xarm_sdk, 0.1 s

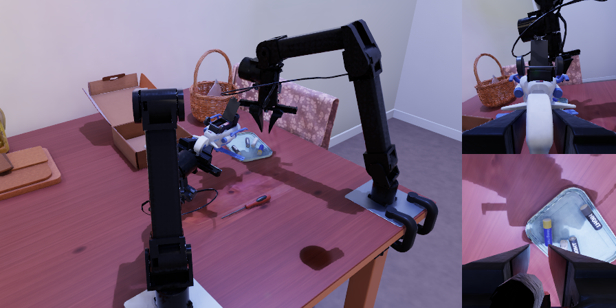R 353 -196 91, 4 -1 -100, 80 60 2, 21. L 312 31 131, 40 -91 6, -88 -40 -23, 24. Camera -486 516 633, 71 -50 -50, -57 -82 0
right.set_servo_cartesian([352.7, -195.8, 91.2, 178.6, 2.1, 126.7])
right.set_gripper_position(203)
left.set_servo_cartesian([312.5, 31.3, 130.9, -76.0, -76.0, -169.9])
left.set_gripper_position(230)

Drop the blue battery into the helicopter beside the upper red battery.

right.set_servo_cartesian([378.4, -201.4, 60.3, 179.8, 0.3, 130.8])
right.set_gripper_position(201)
left.set_servo_cartesian([312.6, 31.4, 130.6, -76.2, -76.1, -169.7])
left.set_gripper_position(0)
